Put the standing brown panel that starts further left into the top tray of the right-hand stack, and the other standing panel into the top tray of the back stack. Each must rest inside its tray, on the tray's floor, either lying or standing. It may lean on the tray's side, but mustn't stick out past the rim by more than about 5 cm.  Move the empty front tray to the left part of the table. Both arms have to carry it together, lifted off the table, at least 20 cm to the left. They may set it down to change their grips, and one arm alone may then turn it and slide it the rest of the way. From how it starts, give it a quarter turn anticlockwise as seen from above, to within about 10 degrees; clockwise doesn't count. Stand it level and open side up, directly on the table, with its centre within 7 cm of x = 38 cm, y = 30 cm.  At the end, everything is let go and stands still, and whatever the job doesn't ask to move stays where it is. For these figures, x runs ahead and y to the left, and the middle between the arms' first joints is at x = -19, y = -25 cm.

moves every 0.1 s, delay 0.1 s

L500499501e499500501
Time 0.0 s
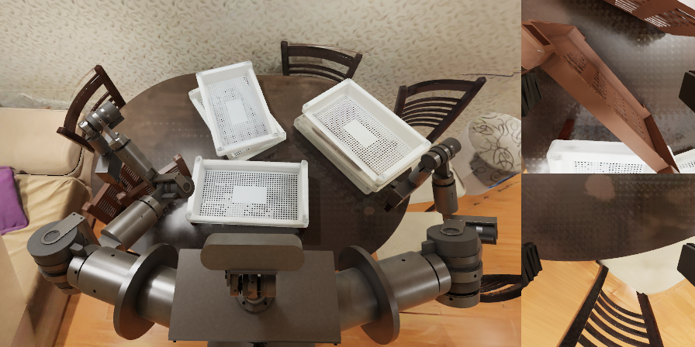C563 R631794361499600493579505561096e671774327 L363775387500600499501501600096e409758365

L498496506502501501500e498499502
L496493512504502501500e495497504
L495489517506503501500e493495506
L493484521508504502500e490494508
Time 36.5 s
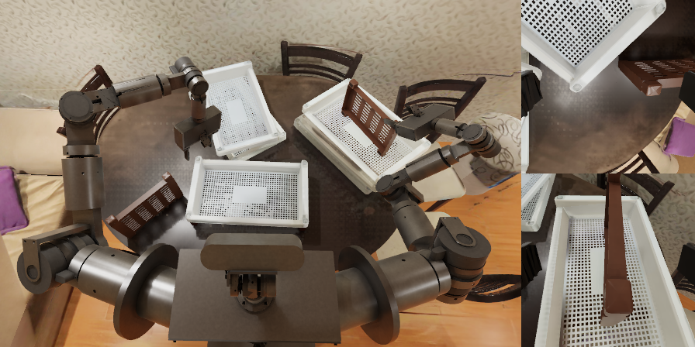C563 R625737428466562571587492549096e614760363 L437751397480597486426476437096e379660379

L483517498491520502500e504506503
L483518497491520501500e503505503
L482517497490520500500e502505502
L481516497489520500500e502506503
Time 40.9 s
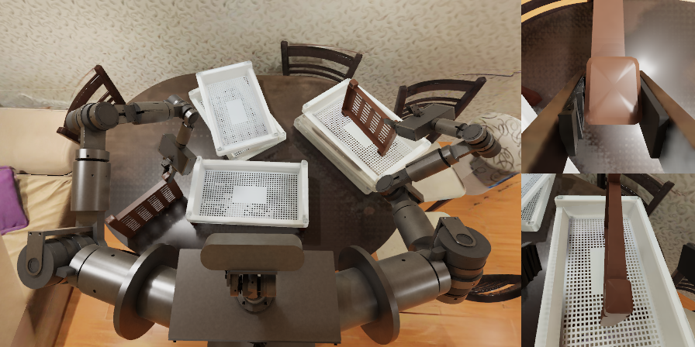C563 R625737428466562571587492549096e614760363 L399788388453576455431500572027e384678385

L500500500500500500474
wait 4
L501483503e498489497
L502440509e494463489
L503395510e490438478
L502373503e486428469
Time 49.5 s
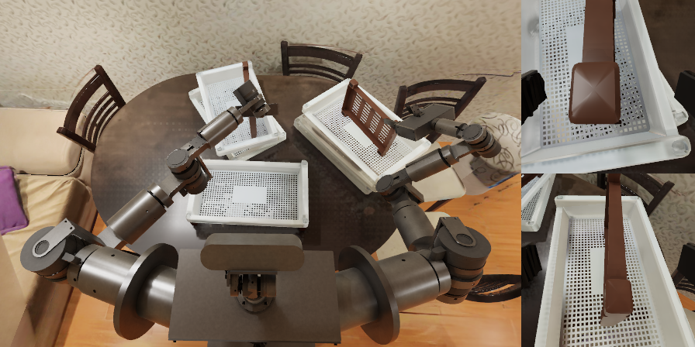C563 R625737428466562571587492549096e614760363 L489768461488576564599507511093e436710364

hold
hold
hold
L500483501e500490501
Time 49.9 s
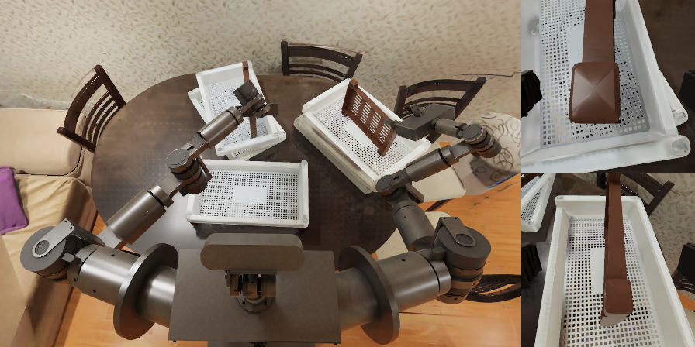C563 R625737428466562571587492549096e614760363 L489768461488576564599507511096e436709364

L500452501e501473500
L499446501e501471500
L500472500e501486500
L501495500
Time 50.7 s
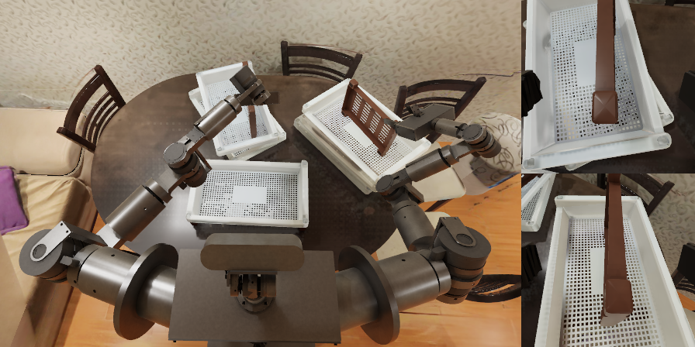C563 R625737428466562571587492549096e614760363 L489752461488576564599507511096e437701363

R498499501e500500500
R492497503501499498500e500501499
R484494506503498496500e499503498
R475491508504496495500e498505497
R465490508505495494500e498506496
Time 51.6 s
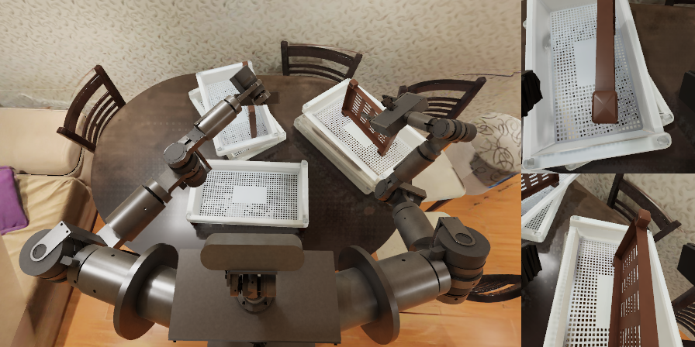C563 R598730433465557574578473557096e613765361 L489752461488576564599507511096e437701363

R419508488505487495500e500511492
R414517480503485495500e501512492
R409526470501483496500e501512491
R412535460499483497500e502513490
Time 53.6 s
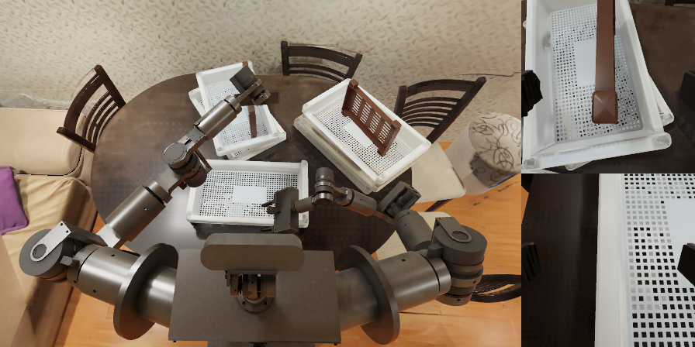C563 R498798348433574505507500600096e619781347 L489752461488576564599507511096e437701363

hold
L501500500e498500502
L503499499500500499500e498500502
L505497500501500498500e495501504
L511498498500501495500e497500503
L515498496500501494500e497500502
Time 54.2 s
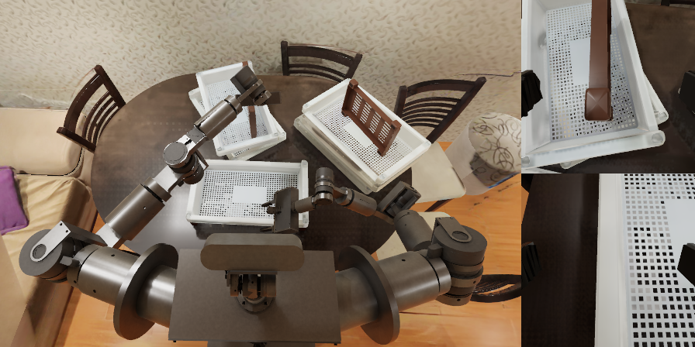C563 R498798348433574505507500600096e619781347 L492752461490576564599504510096e437700364

L519499493499501493500e501498499
L521499492499501493500e501496499
L523499490498501492500e500495500
L524500489498500491500e498495501
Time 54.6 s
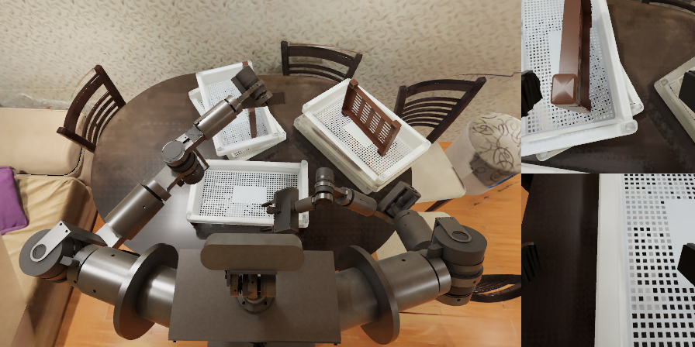C563 R498798348433574505507500600096e619781347 L502751456502578562599491508096e435700365

L525502487498500491500e497496502
L525504484497501491500e496496503
L524507482495500491500e496496503
L523511480494499491500e498496501
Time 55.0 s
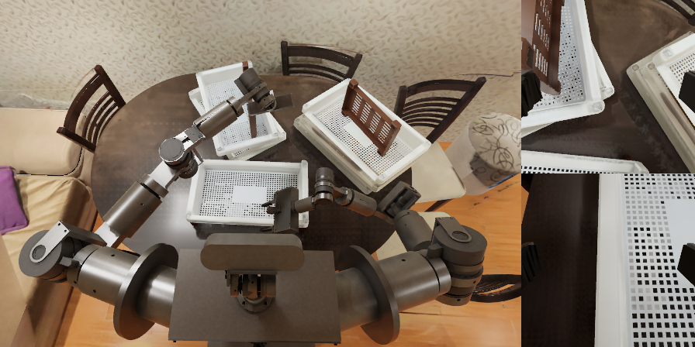C563 R498798348433574505507500600096e619781347 L512752450513580558597478509096e434698366

L522513479493499491500e496497503
L520517476491498491500e496497503
L517519475491497492500e495497504
L514522474490496492500e495497504
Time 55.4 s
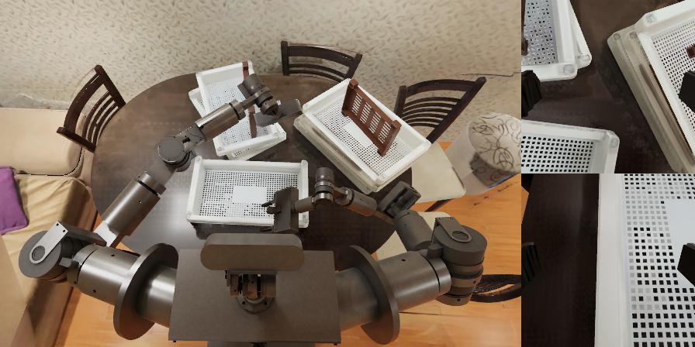C563 R498798348433574505507500600096e619781347 L522758439524584548593466514096e433697367

L510526474488494492500e495497504
L506528475487493493500e496498503
L502529476486492494500e496498503
L499530477486490495500e496498503
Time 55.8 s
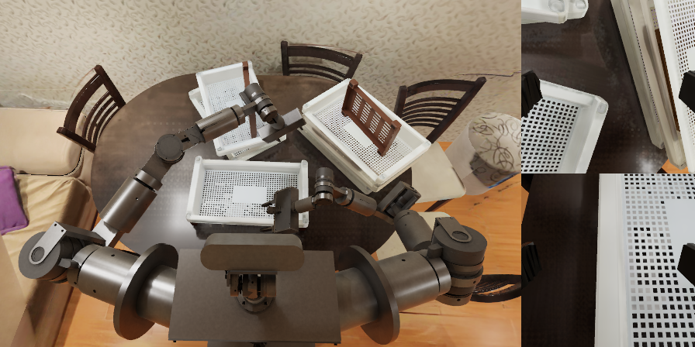C563 R498798348433574505507500600096e619781347 L528769424531590531586459532096e430696369

L495530480486489496500e496498503
L492531482485487496500e495498504
L489531486485485496500e495499504
L487529489486484497500e494499505
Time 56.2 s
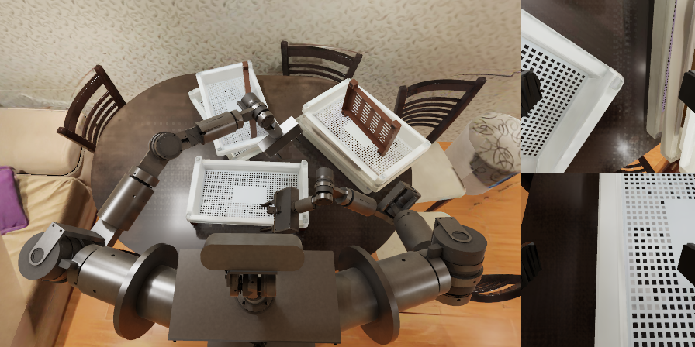C563 R498798348433574505507500600096e619781347 L527780416533593518577463552096e428695370

L484529492486483497500e495499504
L483527495486483497500e494499504
L481525500487482499500e495500504
L480524503488481499500e496500503
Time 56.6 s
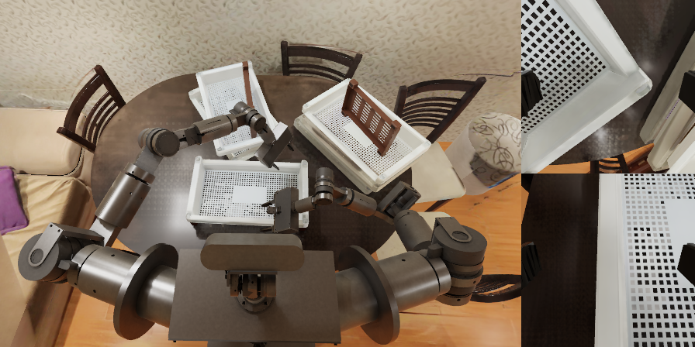C563 R498798348433574505507500600096e619781347 L521791411534594505559474576096e426694372

L480522505489480498500e495499504
L480520508490481499500e495500504
L480518510491482500500e496501503
L480516511492483499500e496500503
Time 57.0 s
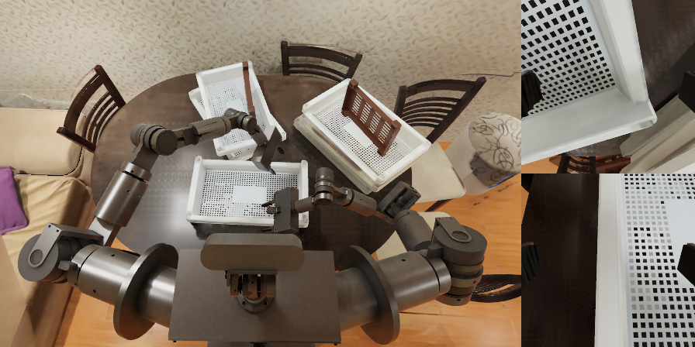C563 R498798348433574505507500600096e619781347 L515799411536593499536487592096e424694374

L481514512493485499500e496500503
L482513513494485500500e497501503
L484511513496487500500e497501502
L486509512497490500500e498500502
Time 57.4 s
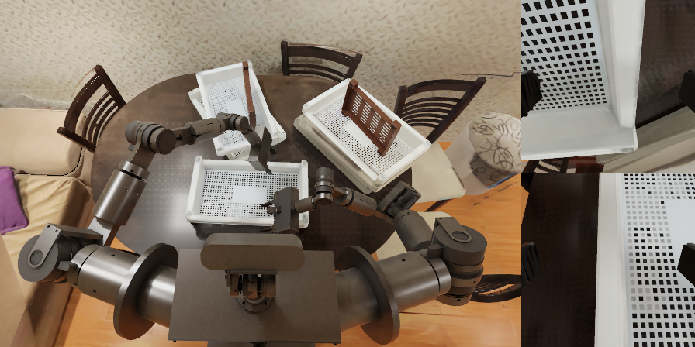C563 R498798348433574505507500600096e619781347 L508804414537593497514497599096e422694375

L488507510498492500500e499501501
L491505509499494500500e499501501
L494502507499497501500e500502500
L495502506
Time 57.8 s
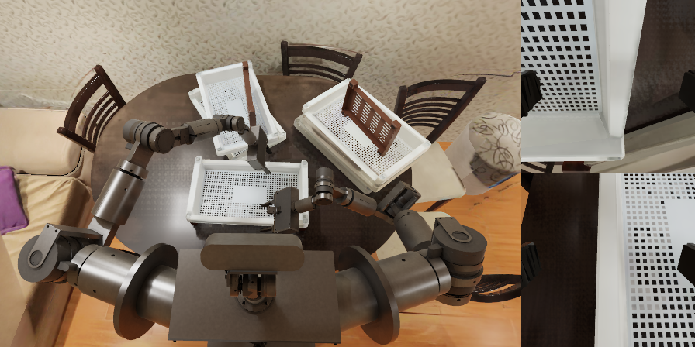C563 R498798348433574505507500600096e619781347 L506806415538593497509500600096e422694375

L496503506
L496502506
L496502506
L497502504
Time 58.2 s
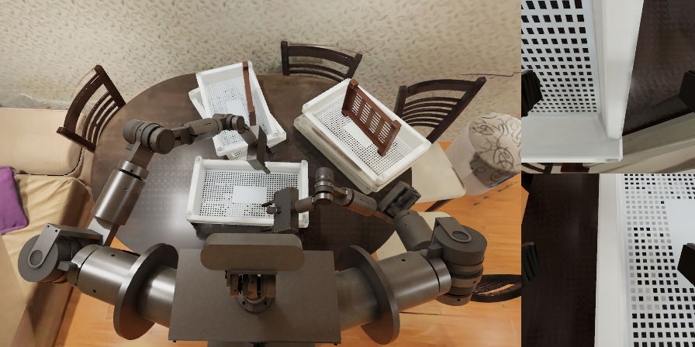C563 R498798348433574505507500600096e619781347 L506806416537593497508500600096e422694375

L498501503
hold
hold
hold
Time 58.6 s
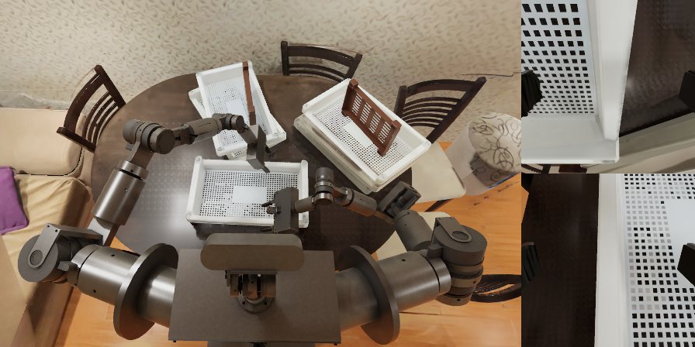C563 R498798348433574505507500600096e619781347 L505806417537593497507500600096e422696375

L500512502e501511500
L501534503e504533500
L501538501500501500500e504536499
L500520498e501518499
L500504499
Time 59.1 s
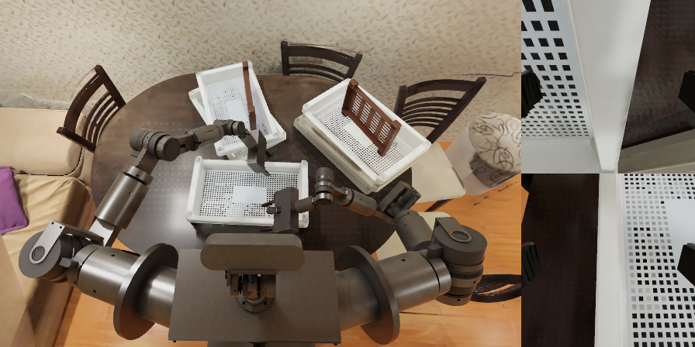C563 R498798348433574505507500600096e619781347 L506817418537593497508500600096e423705375

hold
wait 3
R499511501e503503496
R499533503500501500500e510510487
R500539502e511512484
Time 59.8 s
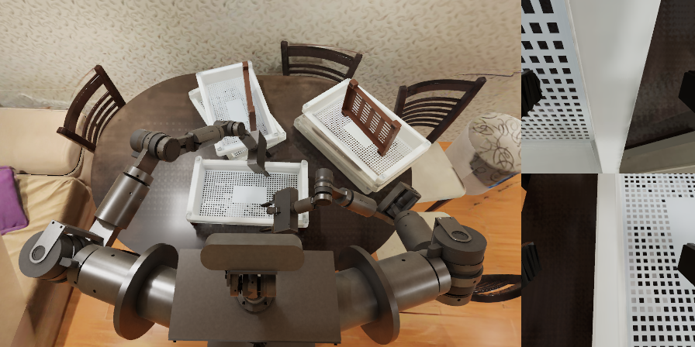C563 R497802349433574505507499600096e620782346 L506818418537593497508500600096e423706375

R502520499e504506492
R501505499
hold
hold
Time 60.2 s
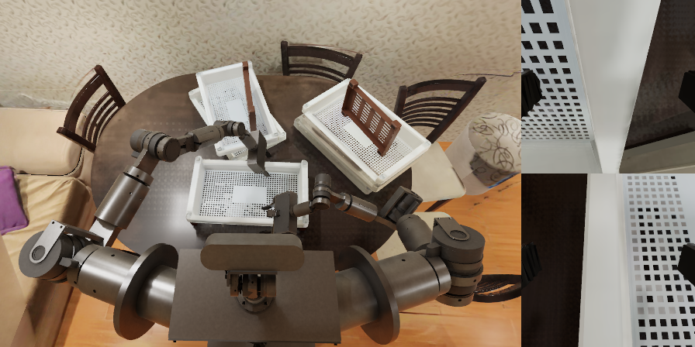C563 R497810349433574505508500600096e623784342 L506818418537593497508500600096e423706375

hold
R500500500500500499460 L500500500500500500460
R500500500500500499460 L500500500500500500460
R500499500500500500460 L500500500500500500460
R500500500500500500460 L500500500500500500460
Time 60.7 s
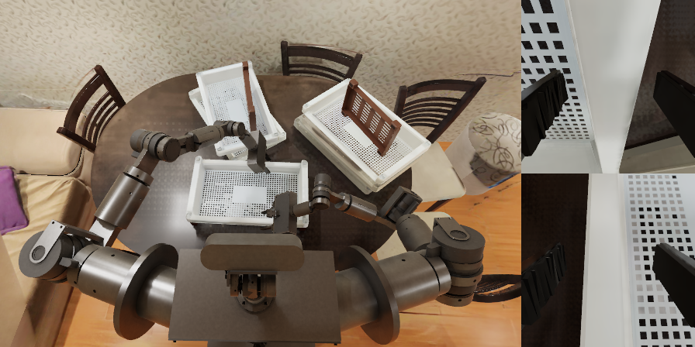C563 R497810349433574505508500600051e622784343 L506818418537593497508500600051e423706375

R500500500500500500460 L500500500500500500460
R501500500499500500472 L500500500500500500470
R500500500499500500475 L500499501500500500470
R500500499500501500475 L500499501500500500470
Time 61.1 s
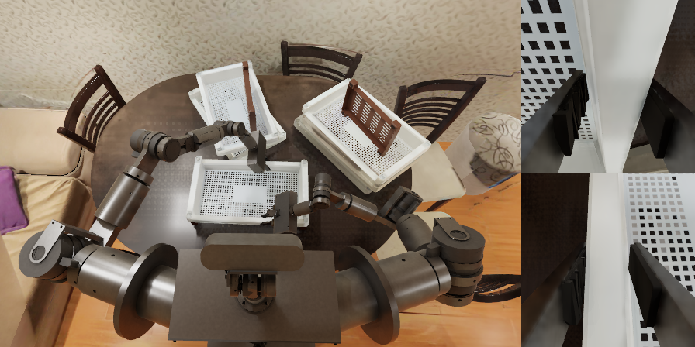C563 R497810350433574505507500600026e623784343 L506818417537593497507501600031e423706375

R500500499500501500475
hold
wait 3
R500494500 L499494500
R499488500 L499488500
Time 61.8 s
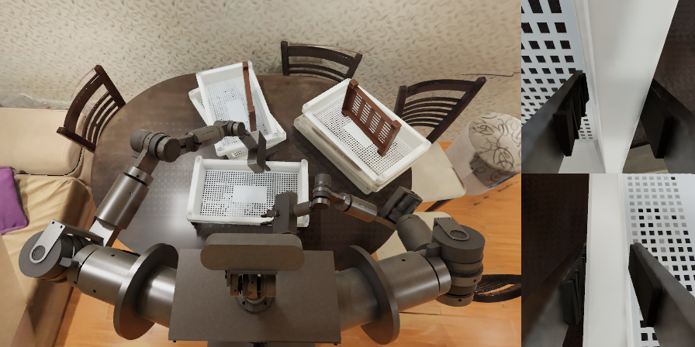C563 R497809349433574506508499600026e622784343 L506817417537593496507501600031e423705375

R499486500 L499486501
R499486499e491502498 L499486500
R499486500e491502497 L499486500
R494489497 L495489498
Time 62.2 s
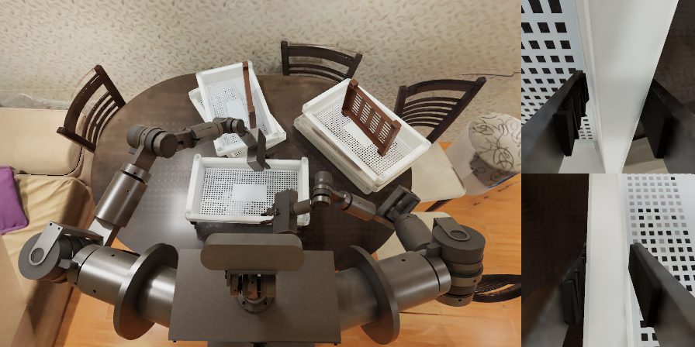C563 R497804349433574506508499600026e619784343 L505812417537593497507501600031e422700376

R490492494 L492492496
R493495496 L494494498
R492498496 L493497497501501500490
R489499494 L490499495
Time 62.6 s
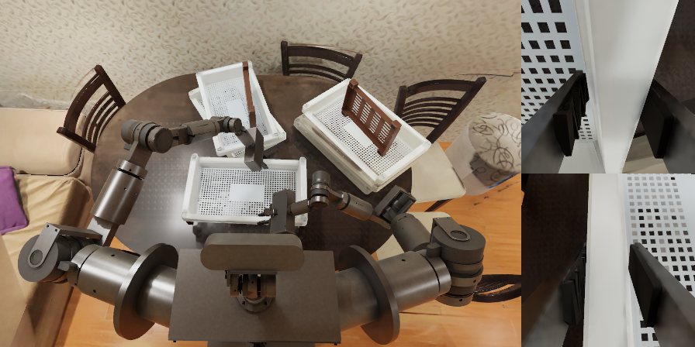C563 R494801347433574506508499600026e615784343 L502809415537593497507501600031e420694377

R487499493 L489499495
R487500493499501500490e485505491 L490499494500502500490
R488500493e485505490 L490499494
R488499492 L489499494
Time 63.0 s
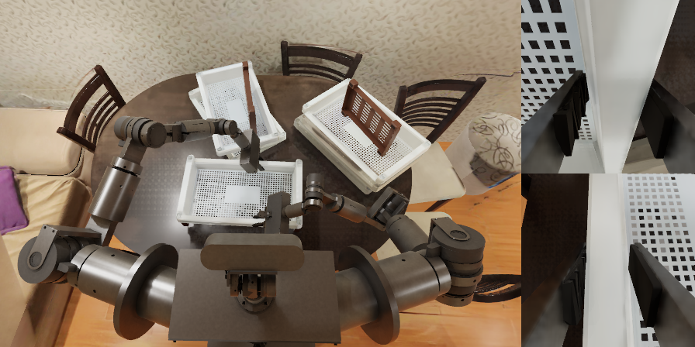C563 R489801345433574506509500600026e609785342 L498809413537593496508501600031e416690378

R487499493500501500490 L489499494
R488500493 L490499495500502500490
R488500494 L489499495
R487500495 L488499495
